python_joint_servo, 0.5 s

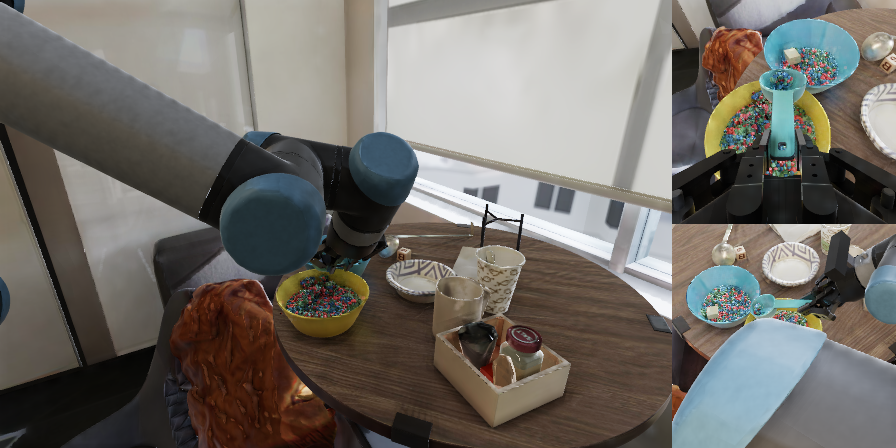R joints -232 -68 101 -110 -51 -110, 561 -252 146, 40 52 -75, 79 -61 0, 20. Camera 85 -599 462, 74 55 -38, 58 -81 -4
arm.servo_j([-4.056, -1.192, 1.766, -1.923, -0.882, -1.913])
arm.gripper.move(0.020)

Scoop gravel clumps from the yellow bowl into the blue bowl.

arm.servo_j([-3.971, -1.200, 1.782, -2.094, -0.910, -1.727])
arm.gripper.move(0.000)
